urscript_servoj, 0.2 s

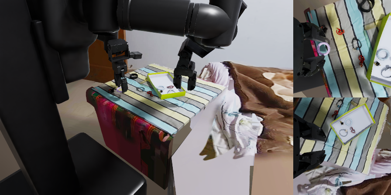R joints -85 -65 101 -108 -114 45 -34, 440 -257 117, 32 12 -94, 34 -94 0, 34. L joints -67 36 -96 -108 141 32 74, 290 56 60, 0 -1 -100, -35 -94 1, 51. Camera -368 -674 622, 65 54 -54, 64 -77 0
servoj([-1.4850, -1.1384, 1.7570, -1.8827, -1.9836, 0.7847, -0.5981]) # right
rq_move(151) # right
servoj([-1.1616, 0.6231, -1.6731, -1.8880, 2.4688, 0.5540, 1.2899]) # left
rq_move(96) # left

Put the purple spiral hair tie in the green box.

rq_move(147) # right
servoj([-1.1961, 0.5944, -1.6655, -1.8190, 2.4396, 0.6119, 1.2462]) # left
rq_move(224) # left
